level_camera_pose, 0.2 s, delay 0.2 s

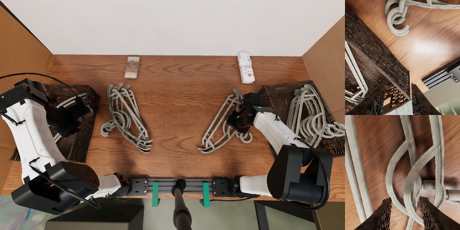R 296 748 233, -8 98 16, 81 16 -57, 31. L -376 576 165, 0 100 -1, 76 0 -66, 31. Camera 791, -1 93 36, 100 1 0
R574687308492598516581516443031 L406644291500600499576500434031

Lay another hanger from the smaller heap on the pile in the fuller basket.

R574690308493599515581514442032 L406644291500600499576500435032
